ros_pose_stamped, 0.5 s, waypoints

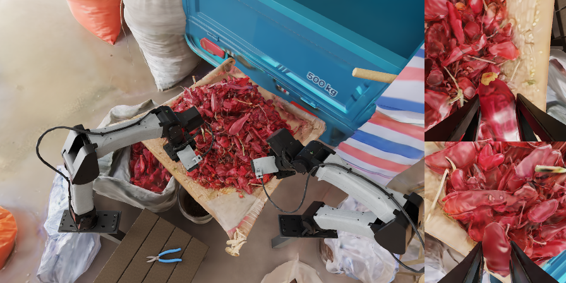R 187 -253 628, 39 13 -91, 87 28 41, 30. L 222 63 592, 1 -15 -99, -61 78 -12, 42. Camera -193 -25 1428, 50 -1 -87, 2 -100 3
right_pose: {position: {x: 0.1870, y: -0.2533, z: 0.6280}, orientation: {x: 0.573, y: 0.792, z: 0.171, w: 0.121}}
right_gripper: {position: 0.0303}
left_pose: {position: {x: 0.2222, y: 0.0626, z: 0.5916}, orientation: {x: 0.323, y: -0.943, z: 0.071, w: 0.019}}
left_gripper: {position: 0.0417}

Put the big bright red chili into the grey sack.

right_pose: {position: {x: 0.1737, y: -0.1327, z: 0.6478}, orientation: {x: 0.392, y: 0.855, z: 0.325, w: 0.100}}
right_gripper: {position: 0.0280}
left_pose: {position: {x: 0.2694, y: 0.1721, z: 0.6267}, orientation: {x: 0.571, y: -0.814, z: 0.070, w: 0.077}}
left_gripper: {position: 0.0402}
